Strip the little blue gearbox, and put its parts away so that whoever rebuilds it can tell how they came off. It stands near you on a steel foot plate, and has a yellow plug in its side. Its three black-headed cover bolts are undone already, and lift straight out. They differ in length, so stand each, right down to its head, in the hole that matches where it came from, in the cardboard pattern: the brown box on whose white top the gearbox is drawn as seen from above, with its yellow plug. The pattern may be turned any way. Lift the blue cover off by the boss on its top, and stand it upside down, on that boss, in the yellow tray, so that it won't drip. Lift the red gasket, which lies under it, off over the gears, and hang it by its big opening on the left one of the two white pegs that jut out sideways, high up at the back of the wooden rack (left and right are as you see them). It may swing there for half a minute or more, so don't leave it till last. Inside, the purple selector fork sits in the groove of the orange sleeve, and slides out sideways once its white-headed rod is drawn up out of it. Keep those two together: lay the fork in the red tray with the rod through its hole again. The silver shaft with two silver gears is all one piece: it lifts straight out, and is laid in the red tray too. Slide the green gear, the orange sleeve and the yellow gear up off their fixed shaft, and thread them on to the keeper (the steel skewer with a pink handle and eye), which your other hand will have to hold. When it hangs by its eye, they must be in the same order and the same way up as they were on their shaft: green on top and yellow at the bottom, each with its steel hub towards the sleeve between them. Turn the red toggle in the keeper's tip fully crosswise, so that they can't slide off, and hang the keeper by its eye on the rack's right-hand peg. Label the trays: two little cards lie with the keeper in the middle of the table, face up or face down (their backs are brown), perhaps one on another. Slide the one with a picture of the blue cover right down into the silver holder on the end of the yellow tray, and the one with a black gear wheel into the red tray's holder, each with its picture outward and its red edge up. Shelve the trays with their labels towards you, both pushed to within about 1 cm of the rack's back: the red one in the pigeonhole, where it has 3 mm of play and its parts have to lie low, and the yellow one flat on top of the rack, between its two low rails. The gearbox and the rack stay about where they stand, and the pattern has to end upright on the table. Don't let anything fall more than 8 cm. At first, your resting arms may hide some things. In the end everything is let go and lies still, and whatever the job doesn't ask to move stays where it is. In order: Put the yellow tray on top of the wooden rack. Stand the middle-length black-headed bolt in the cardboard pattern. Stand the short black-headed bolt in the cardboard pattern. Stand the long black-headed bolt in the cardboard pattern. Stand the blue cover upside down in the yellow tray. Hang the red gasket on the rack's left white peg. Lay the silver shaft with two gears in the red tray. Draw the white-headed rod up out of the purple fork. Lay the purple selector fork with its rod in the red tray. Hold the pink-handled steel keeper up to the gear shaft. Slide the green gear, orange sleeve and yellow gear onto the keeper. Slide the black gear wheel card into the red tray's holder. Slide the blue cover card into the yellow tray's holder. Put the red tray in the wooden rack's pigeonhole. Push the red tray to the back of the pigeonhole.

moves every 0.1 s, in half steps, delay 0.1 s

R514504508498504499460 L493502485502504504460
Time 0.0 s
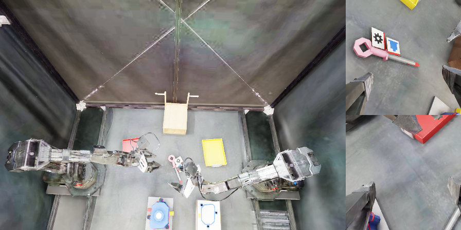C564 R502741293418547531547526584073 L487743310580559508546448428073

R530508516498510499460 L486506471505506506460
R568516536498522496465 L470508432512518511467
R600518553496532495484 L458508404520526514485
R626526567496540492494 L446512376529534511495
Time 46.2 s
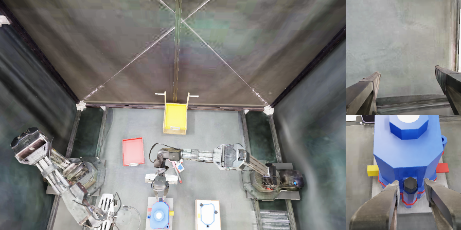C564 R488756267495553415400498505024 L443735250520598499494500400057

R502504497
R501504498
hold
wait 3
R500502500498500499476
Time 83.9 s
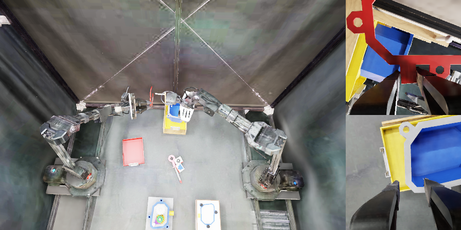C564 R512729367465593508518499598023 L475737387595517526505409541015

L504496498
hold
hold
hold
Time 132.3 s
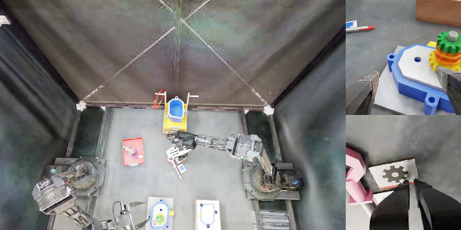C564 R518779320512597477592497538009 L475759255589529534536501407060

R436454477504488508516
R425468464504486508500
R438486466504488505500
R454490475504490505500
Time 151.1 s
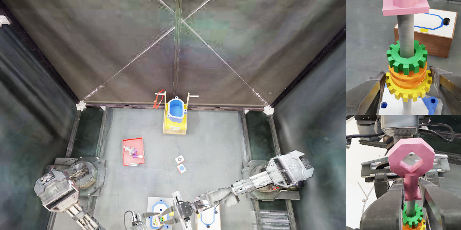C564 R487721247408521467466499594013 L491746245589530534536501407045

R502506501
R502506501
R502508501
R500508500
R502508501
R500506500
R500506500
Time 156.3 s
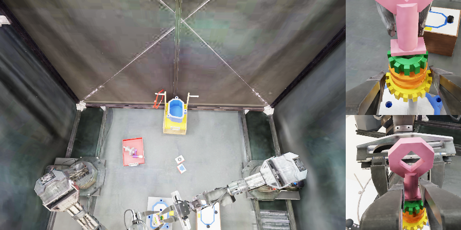C564 R487731248409523466465498594013 L490747247589530535536502407045

R495492504 L495494504
R497494500 L497496500
R497494500
R497496500
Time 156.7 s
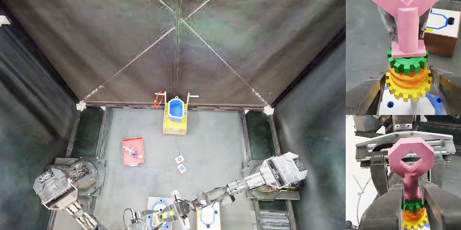C564 R486730248408522467466499594013 L490746248589530535536501407045

R498494499
R498494499
hold
hold
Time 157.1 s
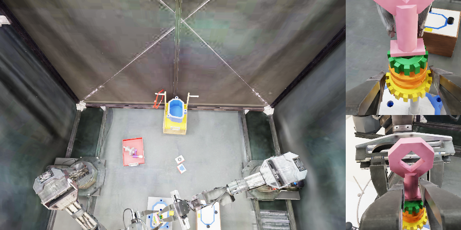C564 R486730248408522467466499594013 L490746248589530534536501407045

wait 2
L500506500
L500514500
L502514501
L500518500
L501524498
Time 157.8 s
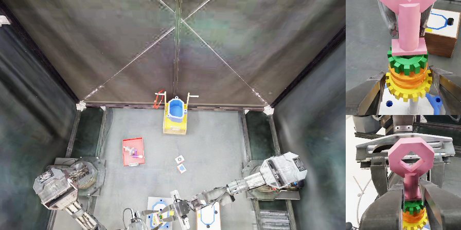C564 R486730248408522467466499594013 L490746248589530534536499407045

L500526500
L500524500
L500524500
L500526500
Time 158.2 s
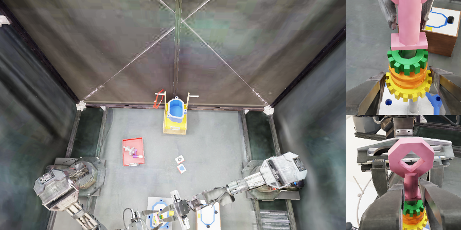C564 R486730248408522467466499594013 L490747248589530534536498407045

L500524500
L500524500
L500526500
L500524500
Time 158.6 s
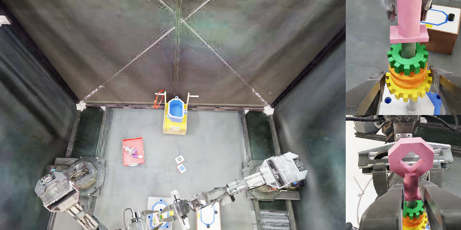C564 R486730248408522467466499594013 L490749248589530534536498407045

L500520500
L500516500
L500514500
L500514500
L500514500
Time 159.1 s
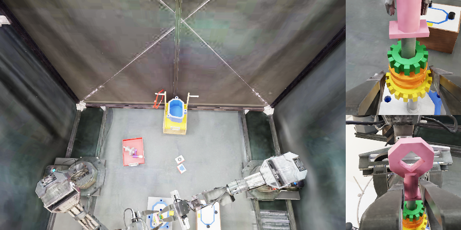C564 R486730248408522467466499594013 L490750248589530534536499407045

L500510500
L500508500
L500508500
L500500500
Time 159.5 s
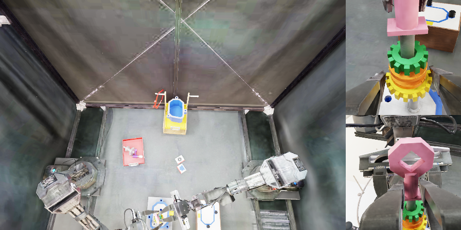C564 R486730248408522467466499594013 L490751248589530534536500407045

L500500500
hold
hold
L500500500500500500520
L500500500500500500520
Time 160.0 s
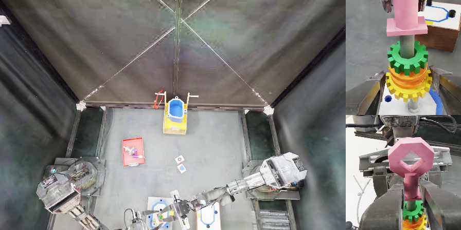C564 R486730248408522467466499594013 L490751247589530534536501407047

L501498498500500500515
L500496500
L500496500
L502496501
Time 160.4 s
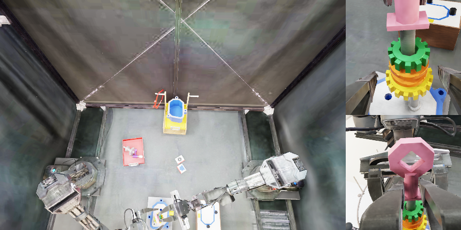C564 R486730248408522467466499594013 L490751248589531535536501407064

L501494498
L487492494
L474488489
L448480480
L428470474
L436472479
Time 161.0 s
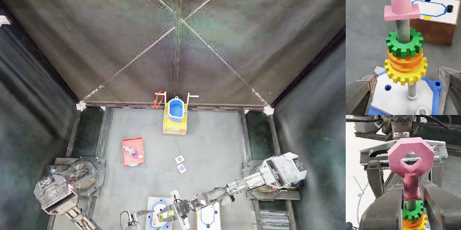C564 R486730248408522467466499594013 L484750245589530535536502407064

L453478486
R501484498 L477486501
R502468501 L489490505
R503440510 L497492505
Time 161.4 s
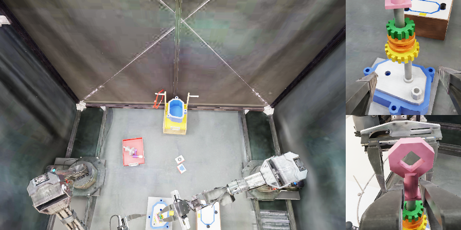C564 R486729249408523467466499594013 L477747242589530534536501407064

R507420517 L497494505
R529446570502508504490 L498492503
R550484616508512506490 L498494503
R564518645508518503490 L498494503
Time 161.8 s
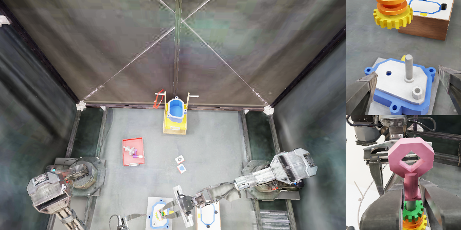C564 R490718255407521468467498594013 L476747242589530535536501407064

R571532653509518501490 L499496502
R573536647506518502490 L505498513497494500495
R575538644504520501490 L510500524495486504495
R574542645503522500490 L523500551486468510500
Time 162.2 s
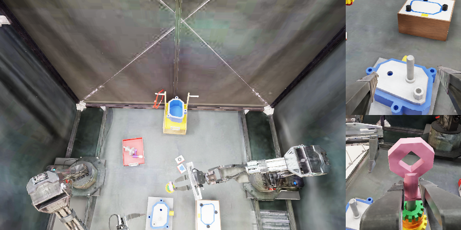C564 R502720281404519480478492597013 L476747243588531536537501407061

R575542644502524497490 L537498573478452514500
R574544645502526497490 L550496596466434517500
R573544642501526496490 L554496607459426520500
R575546644496528495490 L558498615450422519500
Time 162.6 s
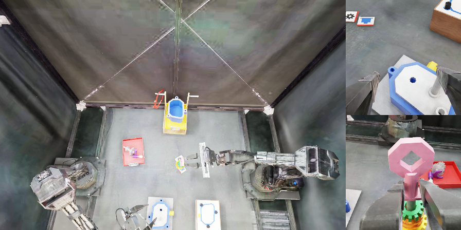C564 R514724308402518496494489599013 L482748256571545555563495423060

R575544644495528494490 L558500615445424515500
R576544642492528494490 L558506615444424514500
R576548642490528493490 L560510613442426513500
R575552644487526494490 L561522614439428513500
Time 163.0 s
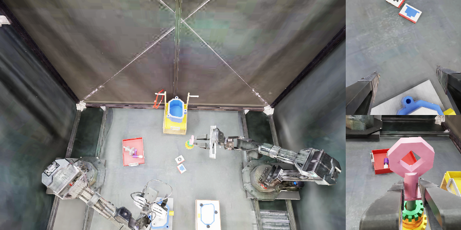C564 R527728334403518513511490599013 L491748278535570562592486464060

R573550642485524494490 L563534615439428513500
R569542645486518495490 L566542618438430512500
R568538646487516498490 L567546621436430511500
R547534631490510497490 L571552624434434503500
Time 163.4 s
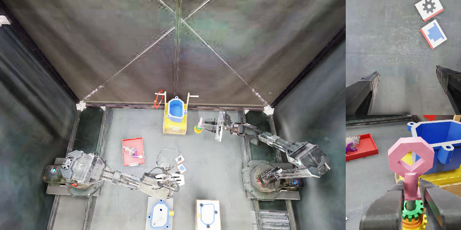C564 R540734359406522525524495597013 L500754298504591540599491512060

R527528614491506499490 L574556628432438496500
R506522578493502500490 L560568602447454492500
R497518552 L544580573464468492500
R498514528 L531566529481486492500
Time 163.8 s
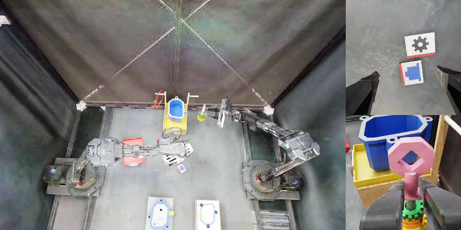C564 R544736377407523527527497596013 L509765319495600505589502546060

R498514513 L523548506492494494500
R501512508 L514526500
R503514507 L509514501
R503512507 L506508502
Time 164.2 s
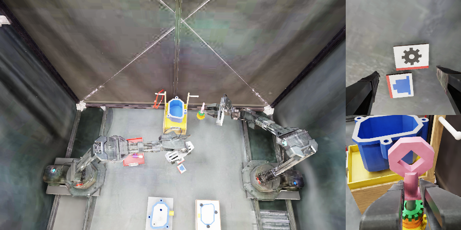C564 R543736379407524527527497596013 L512772321497600500587503549060

R503512507494502501490 L505508503
R503510507 L505508503
R500504503 L505508503
L506506502
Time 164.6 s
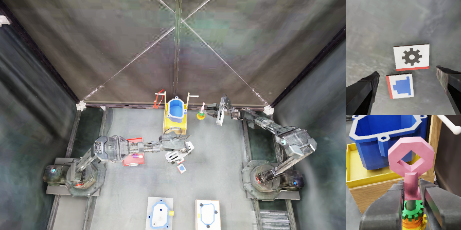C564 R544738379407524527527499596013 L512773321497600499587503549060

L505500503
L505498503
L503496502
L503498502
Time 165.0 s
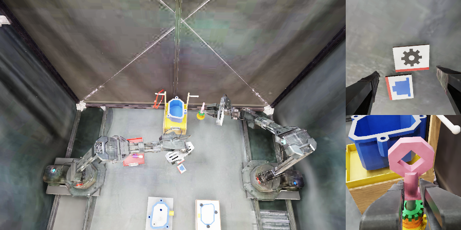C564 R544738379407524527528499596013 L512773321497600499587503549060

hold
hold
hold
hold
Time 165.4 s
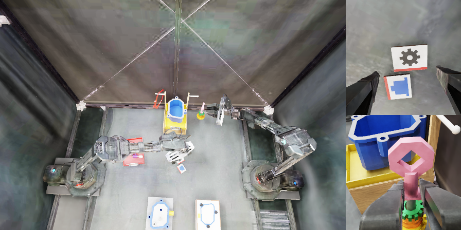C564 R544738379407524527528499596013 L512773321498600499587503550060

hold
R501502513
R500502527
R501500547
R501498562
R498498565503500502490
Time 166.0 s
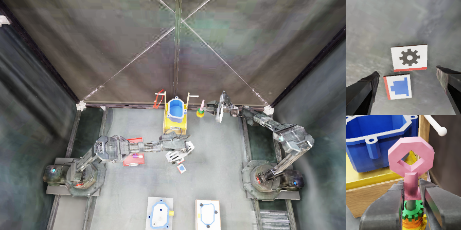C564 R544738385407524527528500596013 L512773321498600499587502550060

R495498563
R487496540
R479494519
R482496505
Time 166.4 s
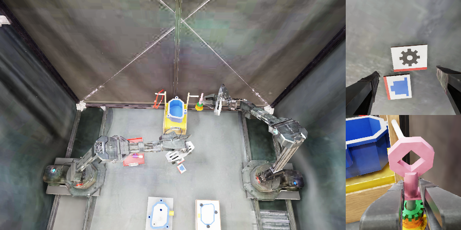C564 R543738395407523528529500596013 L512773321498600499587502550060

R487496498
R489494495
R492496497
R492496497
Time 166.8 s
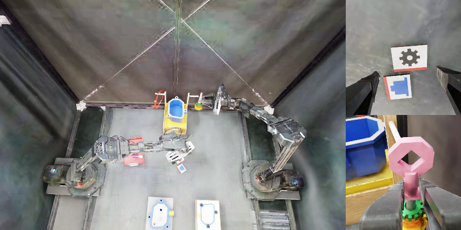C564 R542738395407523528529499596013 L512773321498600499587503550060

R492496497
R493496495
R497496498
R498496499
R500496500
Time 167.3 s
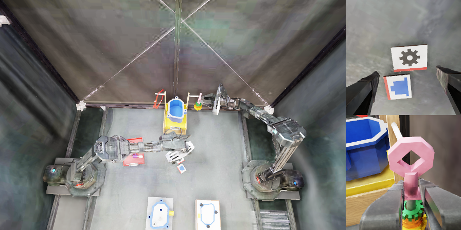C564 R541738395407523528528499596013 L512773321498600499587503550060

hold
hold
R500496500
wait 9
R493500500
R487500501
R484498501
R486500502
R486504502
R486506502
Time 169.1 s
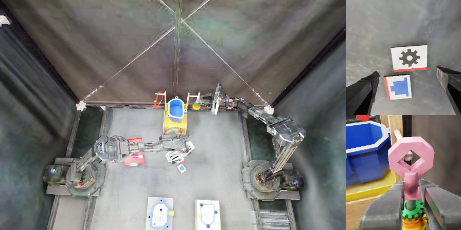C564 R538737395407522528528498596013 L512773321498600499587503550060

R486508502
R485510504
R486512502
R486514502
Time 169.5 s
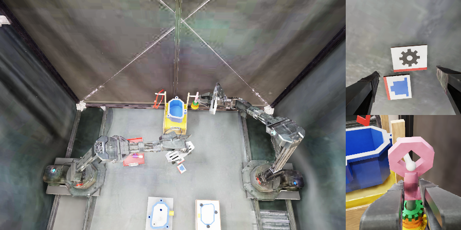C564 R536736395406522528528497596013 L512773321498600499587503550060

R485516504
R488514504
R493520503
R498524503
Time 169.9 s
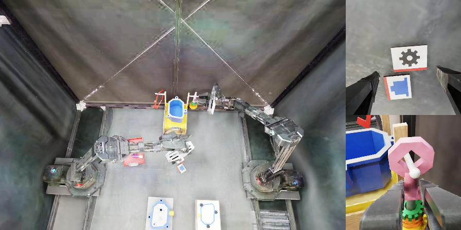C564 R534736395406522528528498596013 L512773321498600499587503550060

R500526503
R500526503
R500528500
R498528499
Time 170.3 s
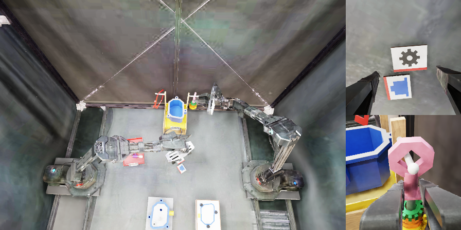C564 R534738396407522528528498596013 L512773321498600499587503550060

R500524497
R501524498
R503522500
R503522500
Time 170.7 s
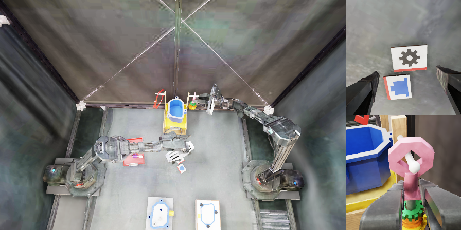C564 R533739396406521528528497596013 L512773321498600499587503550060

R504524498
R503522500
R500500500500500500490
R500500500
hold
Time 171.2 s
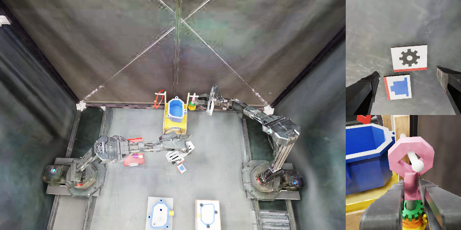C564 R533739395406521527527498596013 L512773321498600499587503550060

hold
hold
hold
R501502498498500499528 L501510498
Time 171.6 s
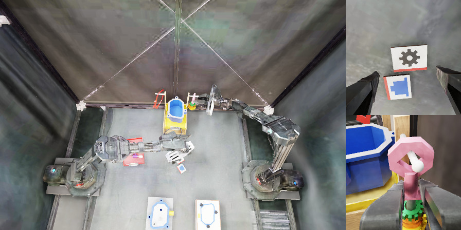C564 R532739395406521527527497596013 L512773321498600499587503550060

R500502500498500499528 L507518497500498500500
R518498495500500500521 L507526500
R532494489 L509528501500496500500
R560484484 L508530499
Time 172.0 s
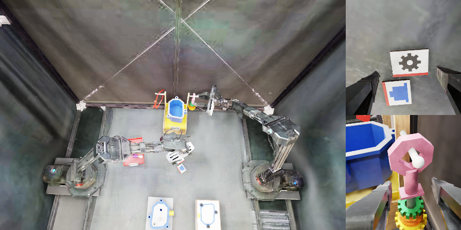C564 R534740395406522527527498596040 L513777321497600499586503551060

R578470479 L507532497
R569474482 L504518501
R549480486 L501510498
R523488489 L498504499
